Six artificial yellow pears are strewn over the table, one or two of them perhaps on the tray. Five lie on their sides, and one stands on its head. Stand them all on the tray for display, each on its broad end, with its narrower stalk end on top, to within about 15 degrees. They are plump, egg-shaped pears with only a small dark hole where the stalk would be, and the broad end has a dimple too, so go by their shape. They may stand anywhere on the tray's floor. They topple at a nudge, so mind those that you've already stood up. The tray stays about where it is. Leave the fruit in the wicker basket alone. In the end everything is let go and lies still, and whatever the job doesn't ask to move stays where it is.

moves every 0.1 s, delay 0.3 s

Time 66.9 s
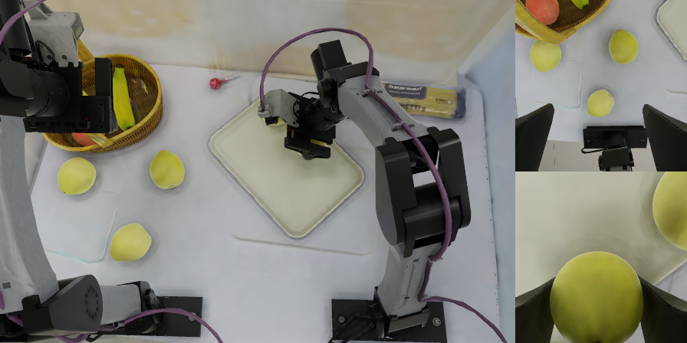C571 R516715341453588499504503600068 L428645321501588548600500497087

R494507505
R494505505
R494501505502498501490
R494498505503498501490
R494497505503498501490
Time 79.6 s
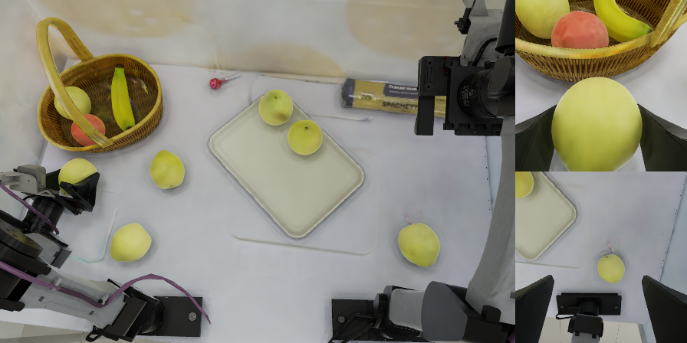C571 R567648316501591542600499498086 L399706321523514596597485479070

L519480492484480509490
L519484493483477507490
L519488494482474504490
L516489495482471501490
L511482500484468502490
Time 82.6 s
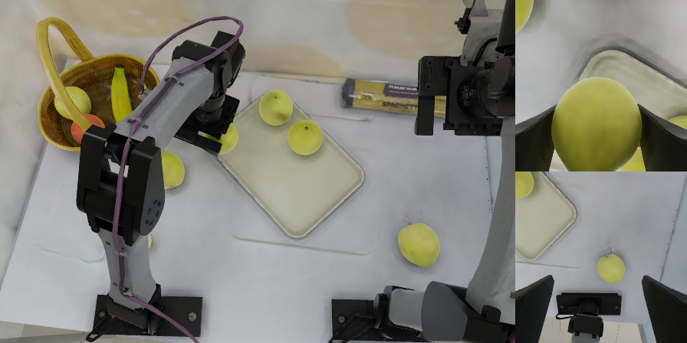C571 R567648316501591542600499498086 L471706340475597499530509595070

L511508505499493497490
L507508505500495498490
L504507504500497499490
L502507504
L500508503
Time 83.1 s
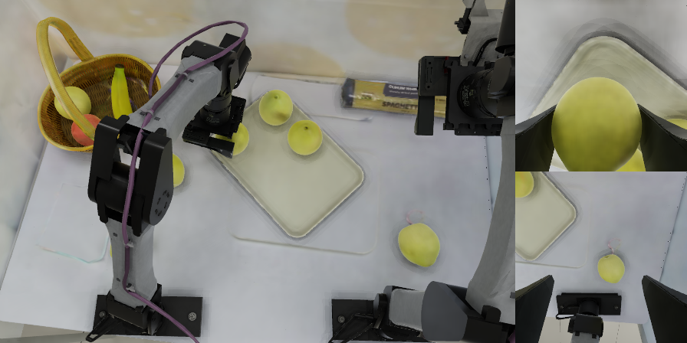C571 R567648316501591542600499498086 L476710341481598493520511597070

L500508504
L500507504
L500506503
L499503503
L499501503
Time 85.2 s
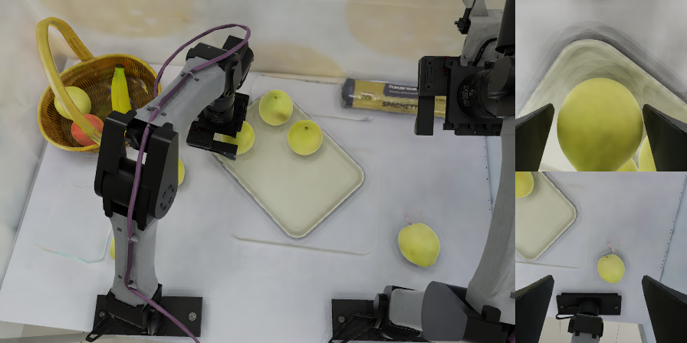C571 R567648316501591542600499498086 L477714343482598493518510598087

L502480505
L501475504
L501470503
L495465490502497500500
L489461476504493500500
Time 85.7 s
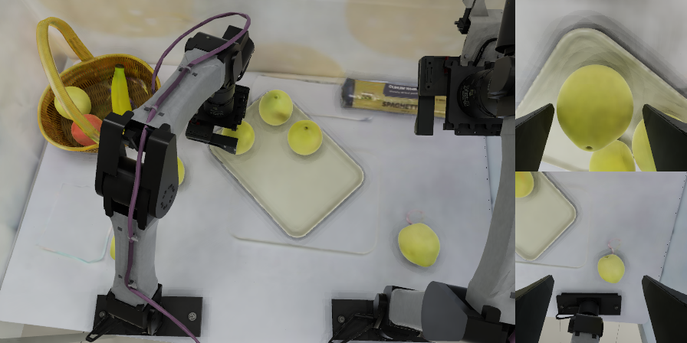C571 R567648316501591542600499498086 L478708345482598494518510598087

L483460465505490500500
L481457464507489500500
L482465466506490500500
L478478464503490501500
L475486461502489501500
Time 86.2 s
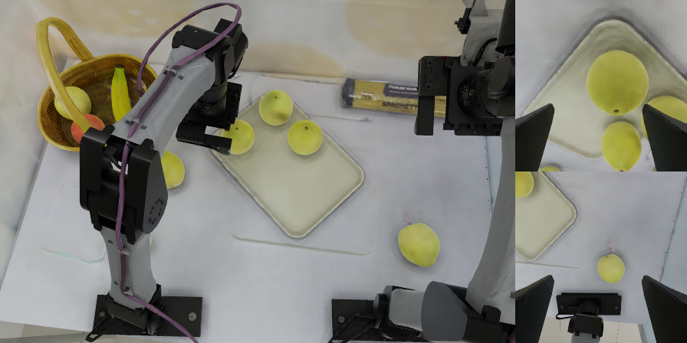C571 R567648316501591542600499498086 L475696338482598495512508599087

L474488462502489500500
L471491465503489499500
L468495467502489498500
L466498466502489498500
L478498476501492498500
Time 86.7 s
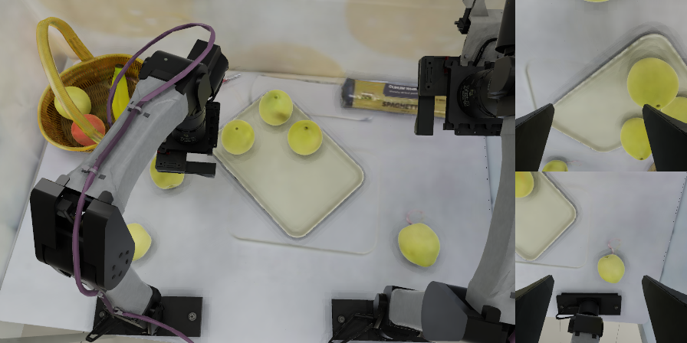C571 R567648316501591542600499498086 L467688323481598496501504600087

L478500476501493498500
L475504474501492497500
L469506468500491497500
L479502476501494496500
L480504476501495496500
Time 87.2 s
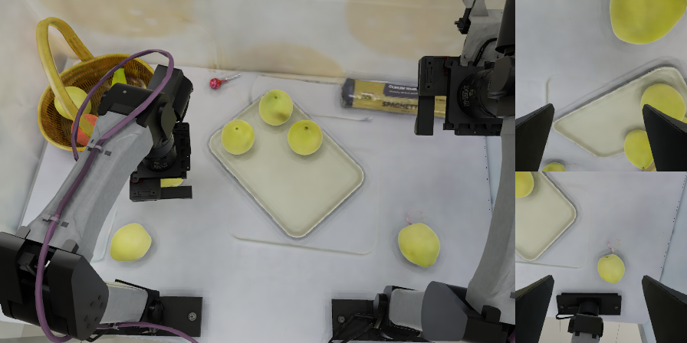C571 R567648316501591542600499498086 L455688313482598495489503599087

L477508473500495495500
L472509468500494494500
L472509469501494494500
L475510470501495493500
L480510473501496494500
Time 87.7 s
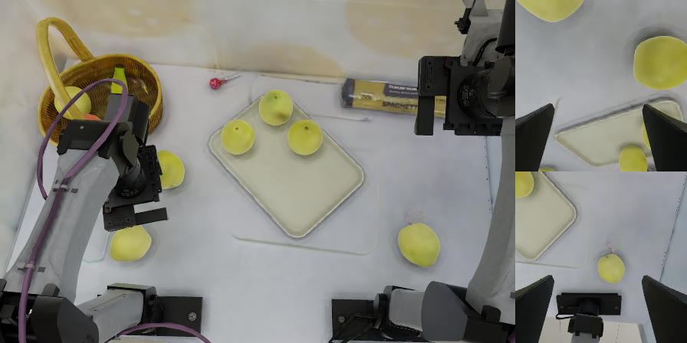C571 R567648316501591542600499498086 L441691302485599493474502596087

L484509477501497493500
L488508481501498494500
L491507484501498494500
L495506487502499494500
L498505490502500495500
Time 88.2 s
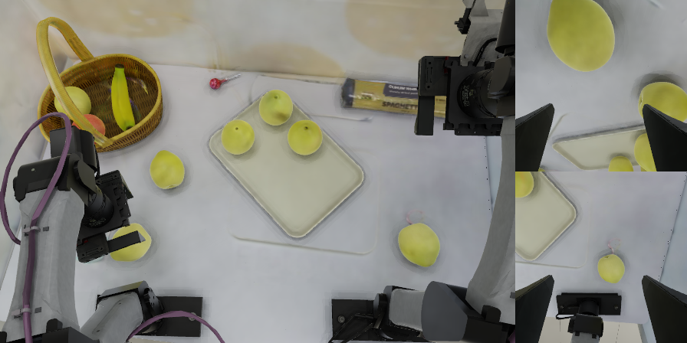C571 R567648316501591542600499498086 L431694293490599493462503593087

L500505491502500495500
L500505492503499496500
L500505492503497496500
L500504493503497496500
L499505493502497495500
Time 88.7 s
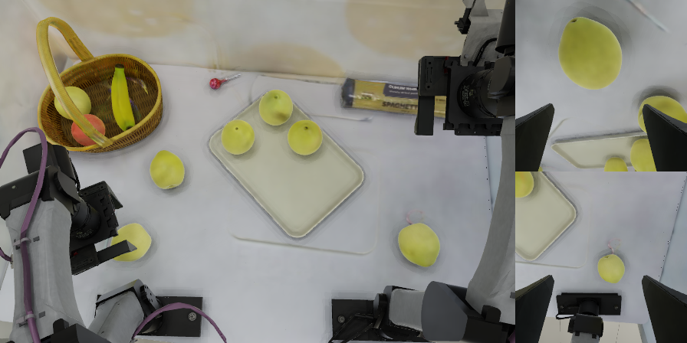C571 R567648316501591542600499498086 L426696290494600493458504591087

L501504494502498496500
L503503496502500496500
L505502497502501497500
L505502498502501497500
L505502498502501497500
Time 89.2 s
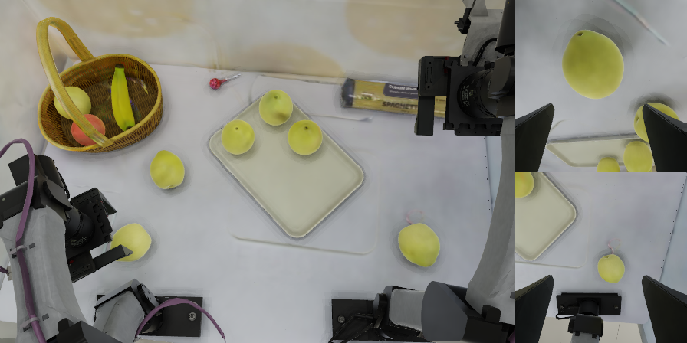C571 R567648316501591542600499498086 L424697288496600493453504588087

L505502498502500497500
L504501498
L503500499
hold
hold
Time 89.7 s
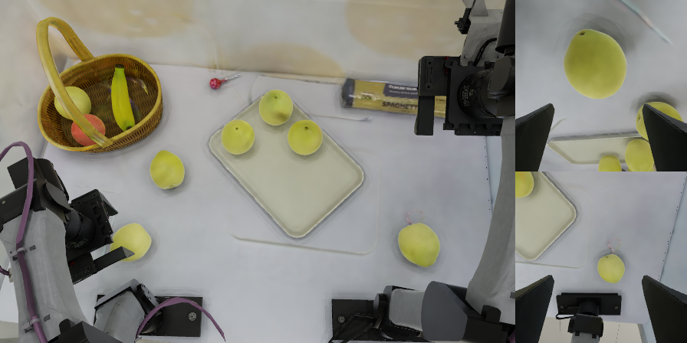C571 R567648316501591542600499498086 L425698287498600495453504588087

hold
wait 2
L501510496
L502520491
L503528491
L502528494
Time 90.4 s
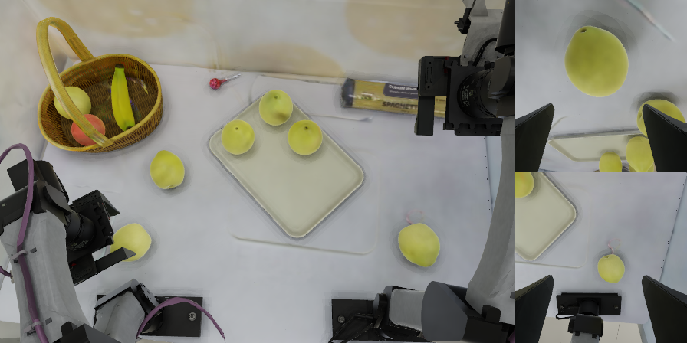C571 R567648316501591542600499498086 L425698287499600496453503588087

L501520496
L501517497
L500516500
L500516500
L501514499
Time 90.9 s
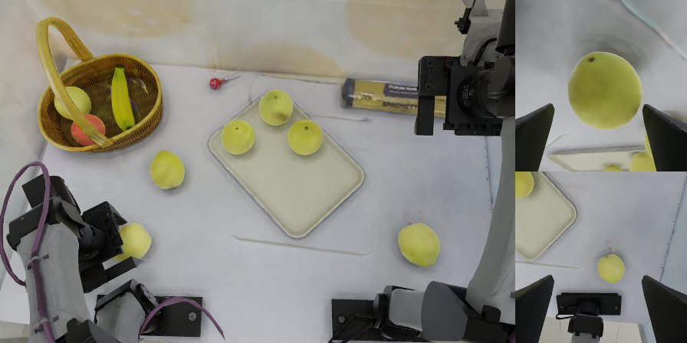C571 R567648316501591542600499498086 L426708285499600497453502588087

L501511499
L501510500
L500508500
L500507501
L500507503
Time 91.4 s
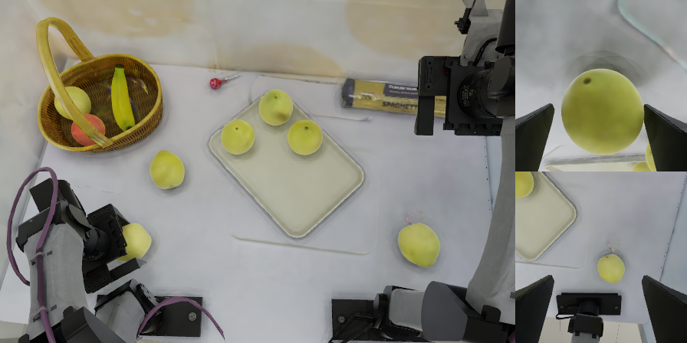C571 R567648316501591542600499498086 L426714285499600497453502588087

L500507503
L501505501
L501503500
L501502500
L501502500
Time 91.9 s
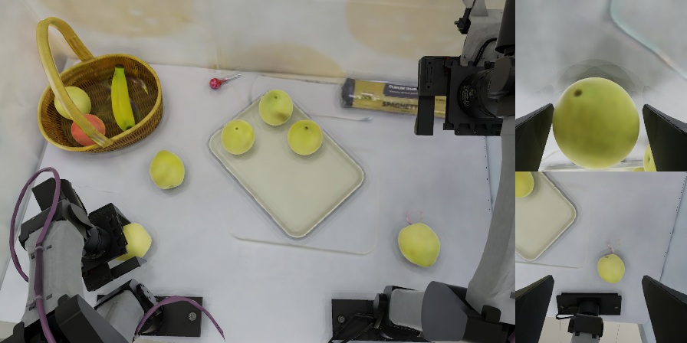C571 R567648316501591542600499498086 L425716286499600497453502588087

L501502500
L501502500
hold
hold
hold
hold
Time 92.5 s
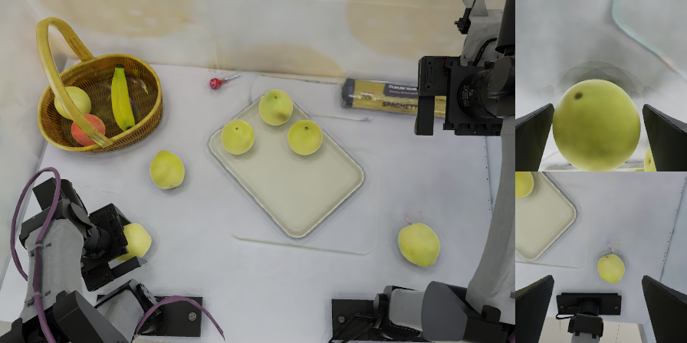C571 R567648316501591542600499498086 L425716286499600496453503588087

hold
L500500500500500500460
L500500500500500500460
L500500500500501500460
L500500500500501500460
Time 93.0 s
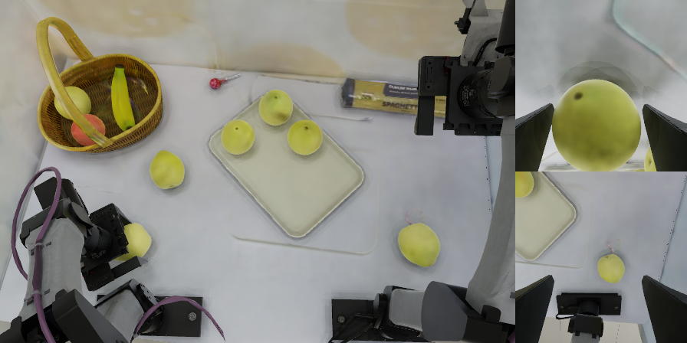C571 R567648316501591542600499498086 L425716286499600495453504588070

L500500500500501500460
L500500500500501501460
L499493501
L498486503
L501480512501503504490
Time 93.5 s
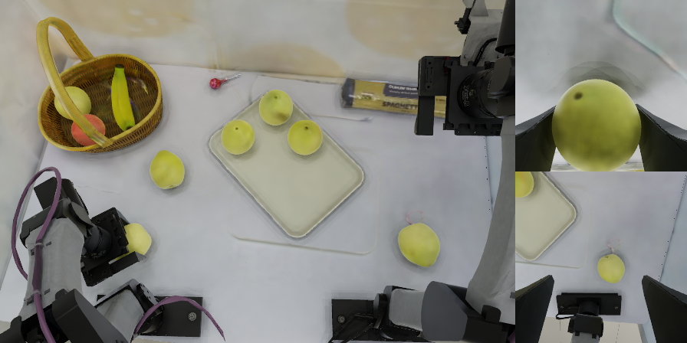C571 R567648316501591542600499498086 L425716286499600495453504588068

L503475522502506507490
L506473526503509512490
L507473524503510515490
L508474520503511518490
L507473519504512521490
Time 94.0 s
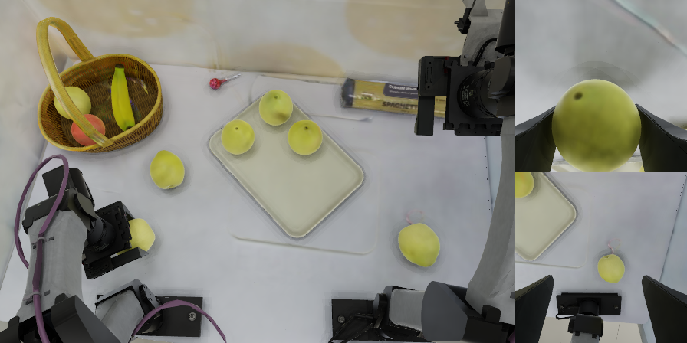C571 R567648316501591542600499498086 L429712289497600494461504592068

L507474518506512522490
L507474517507512522490
L508476518507512522490
L509477520508513523490
L509481523508513523490
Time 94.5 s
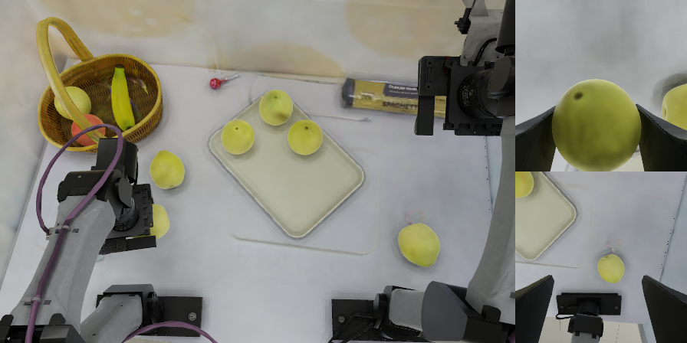C571 R567648316501591542600499498086 L438704294476597498486498599068

L510482524508513522490
L510484527508513522490
L511484529509514522490
L513486530509515522490
L514486530509516522490
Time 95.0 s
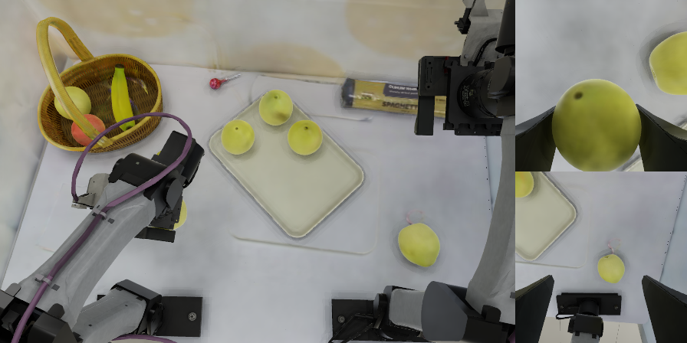C571 R567648316501591542600499498086 L446700299454588512513493599068

L516486530509516522490
L517486530510516521490
L520486530510517521490
L521486529510517521490
L524486527510518522490
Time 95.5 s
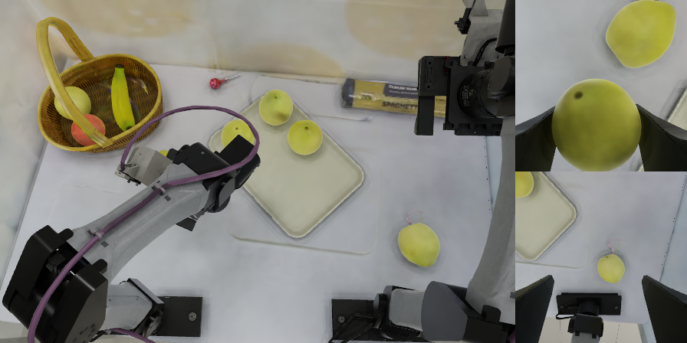C571 R567648316501591542600499498086 L457699308437571532541496591068

L526487526511518522490
L528488525511518521490
L530488525512518520490
L531489524512518520490
L533490522512519520490
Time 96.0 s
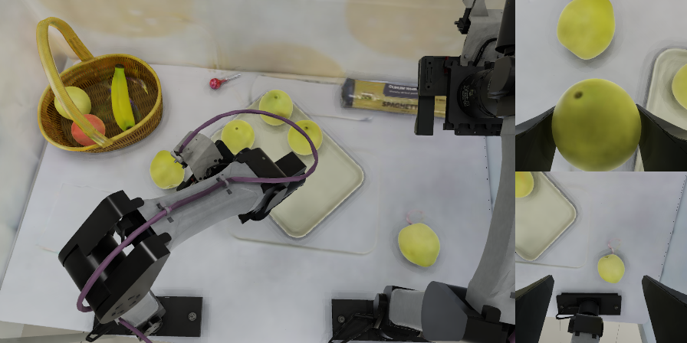C571 R567648316501591542600499498086 L468699314432551552563504578068

L534494521512519520490
L535495520512519520490
L533499521512518519490
L531501522512517517490
L522498519510512512490
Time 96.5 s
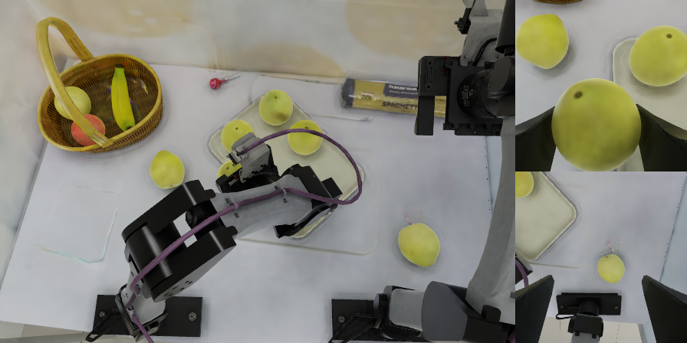C571 R567648316501591542600499498086 L481702319437529572577517561068

L519498518509510510490
L518499517508508508490
L517501516507508507490
L514501514505507506490
L509499510503505507490
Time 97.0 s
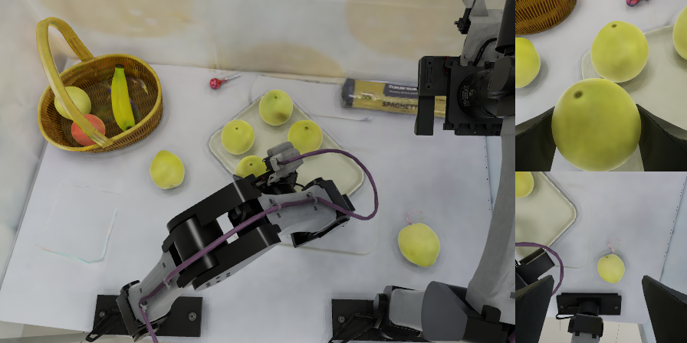C571 R567648316501591542600499498086 L488706323444514582582524552068

L503499506501503509490
L502503505501502507490
L505502506502502503490
L506500508503502501490
L506500508503502502490
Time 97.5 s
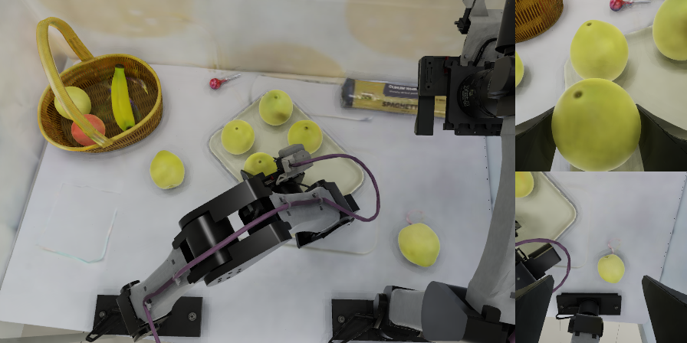C571 R567648316501591542600499498086 L491709325448509585584526548068

L503498506502502504490
L501497506502501504490
L501496506502501503490
L502496506502501503490
L502495506502501503490
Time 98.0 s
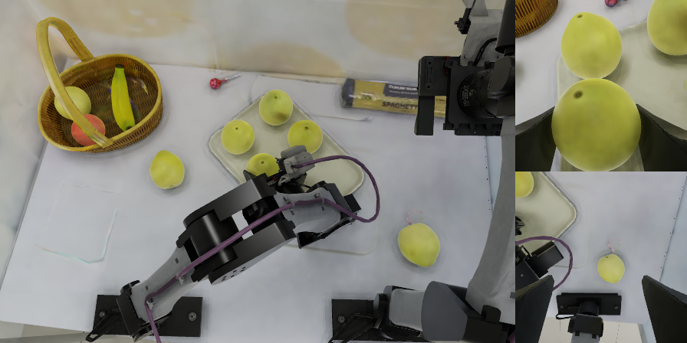C571 R567648316501591542600499498086 L493712326449509585584524548068

L502495505502501503490
L502495505502501502490
L502496503
L501498502
L501499501
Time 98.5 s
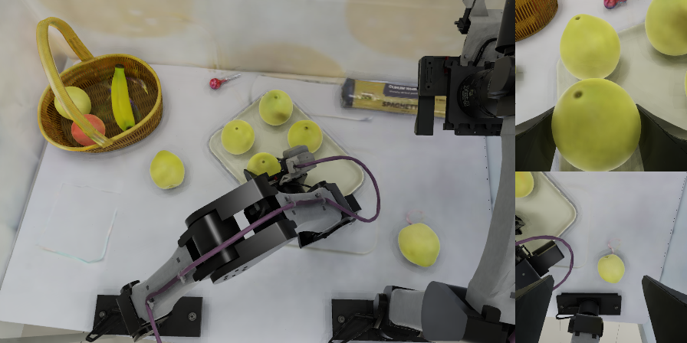C571 R567648316501591542600499498086 L493711327449508586584526547068

hold
hold
hold
hold
L499500500500500500520
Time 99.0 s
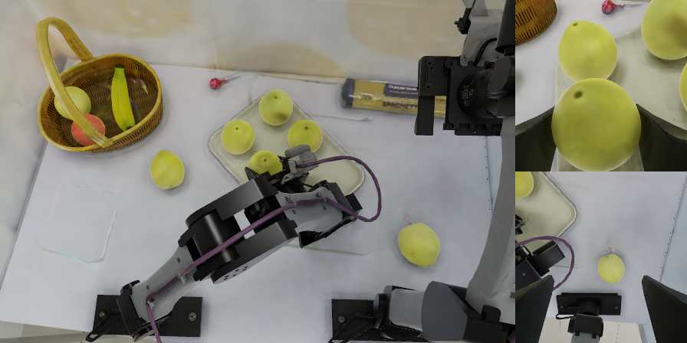C571 R567648316501591542600499498086 L494710327450506586584526547068

L499500500500500500520
L499500500500500500517
hold
hold
hold
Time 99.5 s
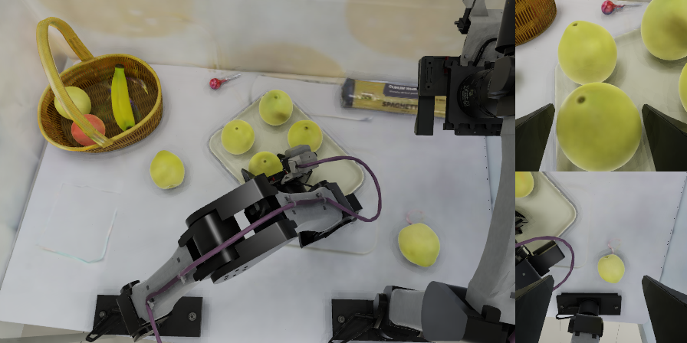C571 R567648316501591542600499498086 L494710327450506586584526547087

hold
L501495502
L504490505
L506483506
L509475508
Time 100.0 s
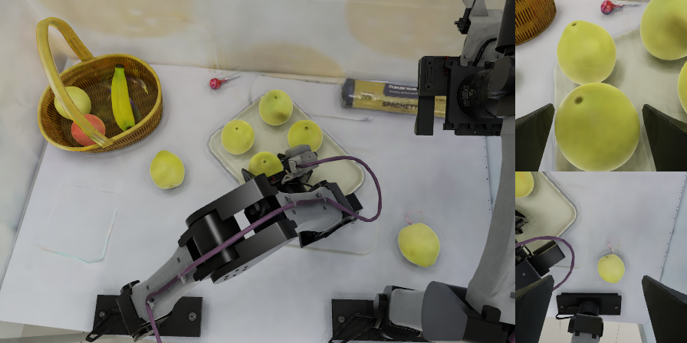C571 R567648316501591542600499498086 L494711327450506586584526547087

L511466508
L511458508501500497500
L493451506500498492500
L473448503498497490500
L457455499494497492500
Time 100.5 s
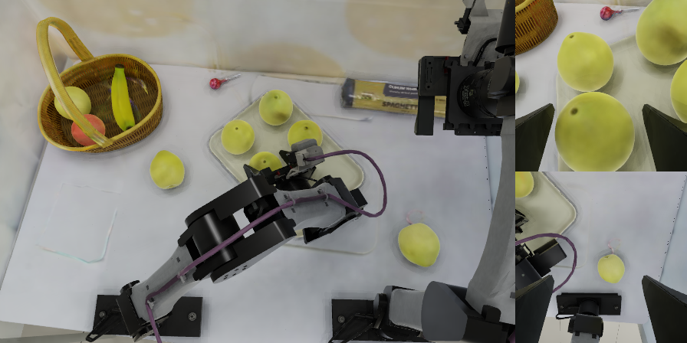C571 R567648316501591542600499498086 L496706329450506586583530546087

L451468495488498498500
L456482492485500502500
L457492491484502501500
L458496492486502497500
L458498493486503496500
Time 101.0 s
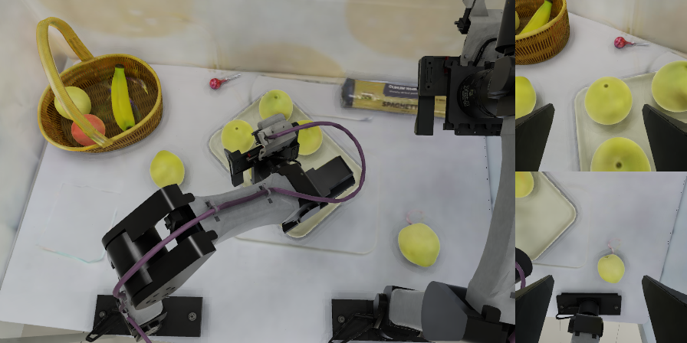C571 R567648316501591542600499498086 L483689331447514584585515551087

L459501493486503495500
L460506493486505494500
L463508493487505493500
L465511493486506492500
L468513494487507491500
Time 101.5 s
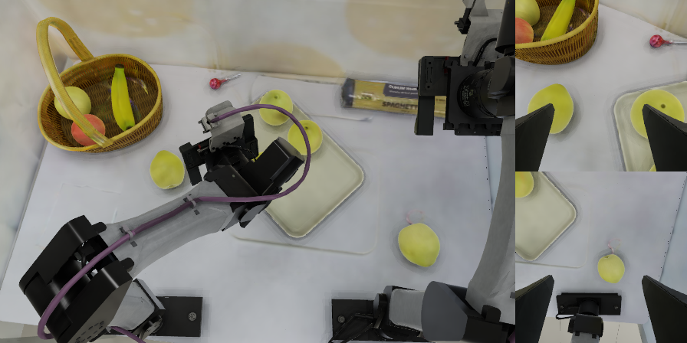C571 R567648316501591542600499498086 L466687330446526580584513552087

L474513495488507490500
L482514495489508490500
L488514497490508489500
L492513497491508490500
L496511498493508490500
